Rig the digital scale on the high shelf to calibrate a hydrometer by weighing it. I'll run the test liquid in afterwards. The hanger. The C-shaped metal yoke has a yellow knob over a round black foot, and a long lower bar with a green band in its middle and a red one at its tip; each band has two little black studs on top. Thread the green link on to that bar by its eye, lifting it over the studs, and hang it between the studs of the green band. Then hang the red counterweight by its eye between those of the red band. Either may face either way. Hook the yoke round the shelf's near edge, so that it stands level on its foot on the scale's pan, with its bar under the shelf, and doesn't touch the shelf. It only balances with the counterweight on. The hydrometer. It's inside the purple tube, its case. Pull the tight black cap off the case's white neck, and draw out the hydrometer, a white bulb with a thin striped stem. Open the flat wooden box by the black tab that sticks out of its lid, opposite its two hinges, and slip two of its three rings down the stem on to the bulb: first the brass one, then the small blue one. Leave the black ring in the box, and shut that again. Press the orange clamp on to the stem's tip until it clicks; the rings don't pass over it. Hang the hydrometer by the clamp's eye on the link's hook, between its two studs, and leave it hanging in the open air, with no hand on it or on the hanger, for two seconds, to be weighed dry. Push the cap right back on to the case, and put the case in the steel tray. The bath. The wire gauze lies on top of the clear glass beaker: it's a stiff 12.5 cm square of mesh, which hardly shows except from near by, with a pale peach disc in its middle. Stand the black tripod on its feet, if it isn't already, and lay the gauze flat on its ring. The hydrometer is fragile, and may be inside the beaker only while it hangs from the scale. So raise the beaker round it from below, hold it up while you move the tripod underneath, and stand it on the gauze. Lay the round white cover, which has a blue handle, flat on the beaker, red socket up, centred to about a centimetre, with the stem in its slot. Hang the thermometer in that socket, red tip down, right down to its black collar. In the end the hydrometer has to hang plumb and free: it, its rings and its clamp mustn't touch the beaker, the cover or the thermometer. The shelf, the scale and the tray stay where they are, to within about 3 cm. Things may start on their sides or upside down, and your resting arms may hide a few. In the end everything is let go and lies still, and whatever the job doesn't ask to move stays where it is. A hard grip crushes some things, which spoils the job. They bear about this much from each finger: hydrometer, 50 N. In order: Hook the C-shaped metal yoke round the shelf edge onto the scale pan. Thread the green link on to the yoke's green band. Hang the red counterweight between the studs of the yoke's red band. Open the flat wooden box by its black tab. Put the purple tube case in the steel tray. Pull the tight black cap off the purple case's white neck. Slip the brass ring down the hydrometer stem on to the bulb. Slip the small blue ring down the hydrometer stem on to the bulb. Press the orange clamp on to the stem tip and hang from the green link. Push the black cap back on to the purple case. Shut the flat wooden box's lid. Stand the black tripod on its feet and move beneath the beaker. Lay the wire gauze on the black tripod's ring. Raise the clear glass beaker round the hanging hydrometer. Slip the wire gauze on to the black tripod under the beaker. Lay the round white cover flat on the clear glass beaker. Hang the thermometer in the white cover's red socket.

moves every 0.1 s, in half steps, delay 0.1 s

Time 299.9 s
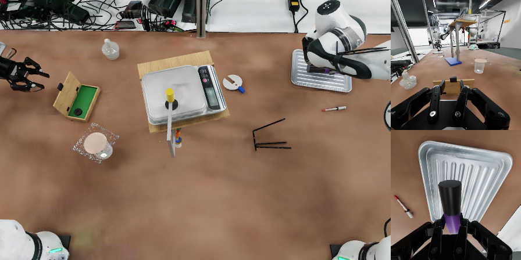C566 R647743432541591499504499600040e640640321 L359720400594528481479504402045e347650325

R501538510 L500514503490496501500
R501538510 L501512502490498501500
R502538509 L503512503490498501500
R502536509 L503512503490498501500
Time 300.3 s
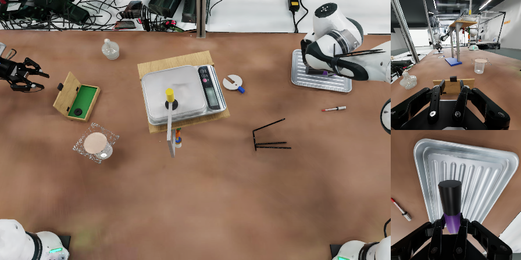C566 R647746432542591499504499600040e639642322 L358720400594527481479504402045e347651325

R501534507 L503512503490498501500
R499530508 L500512503490498501500
R499526508 L500512503490498501500
R499524508 L500512503491498502500
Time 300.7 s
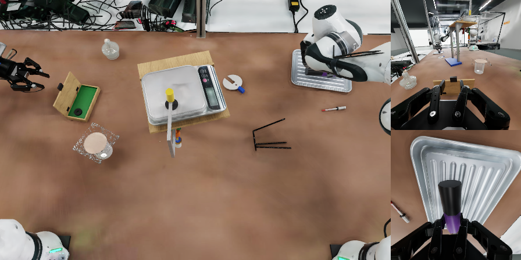C566 R647748432542591499504499600040e639643322 L359720400594527481479504402045e347651325

R499524508 L503512503491498502500
R501524507 L503512503491498502500
R501522507 L503512503491498502500
R500516506 L503512503491498502500
